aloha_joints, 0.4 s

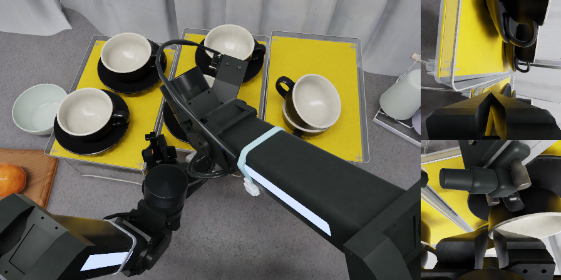R joints 35 124 91 -21 33 46, 489 -32 200, 69 -17 -71, 33 94 10, 7. L joints -30 119 44 55 -37 76, 441 96 153, 94 10 -33, 33 5 94, 0. Camera 149 -9 752, 43 1 -90, -2 -100 -2
[-0.523, 2.082, 0.763, 0.968, -0.644, 1.328, 0.00, 0.605, 2.169, 1.593, -0.368, 0.576, 0.802, 0.07]

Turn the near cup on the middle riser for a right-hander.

[-0.523, 2.086, 0.758, 0.934, -0.615, 1.324, 0.00, 0.538, 2.149, 1.598, -0.324, 0.382, 0.523, 0.00]
